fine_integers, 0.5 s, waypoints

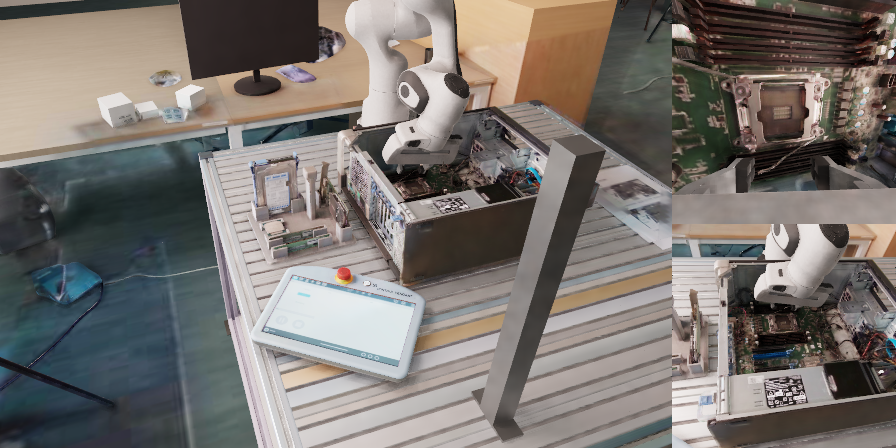R 262 151 60, -11 -33 -94, 63 -76 19, 50. Camera 1487 402 812, -74 -28 -60, -36 93 0
26244,15076,5971,26920,9244,-3127,4965

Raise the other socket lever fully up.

27219,13811,7636,26895,9263,-3164,4225
